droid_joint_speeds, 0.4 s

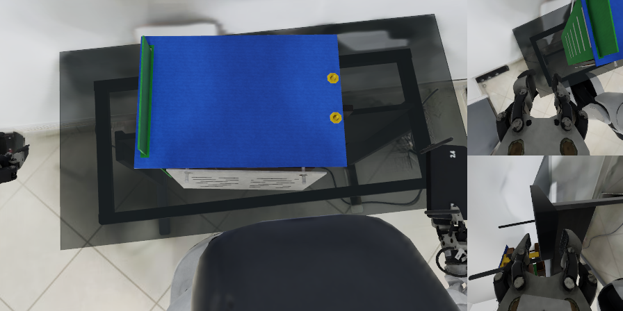R joints 64 70 -50 -54 38 -35 50, 172 -585 11, 96 -16 -21, -21 4 -98, 59. L joints -78 24 39 -123 2 -4 -86, 369 398 431, 59 -22 -78, -36 -93 -1, 29. Camera 185 28 1056, 20 -2 -98, -11 -99 0

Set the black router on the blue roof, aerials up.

[0.01, 0.01, 0.01, 0.00, 0.00, -0.01, 0.00, 1.00, 0.00, 0.00, 0.00, 0.00, 0.00, 0.00, 0.00, 0.75]
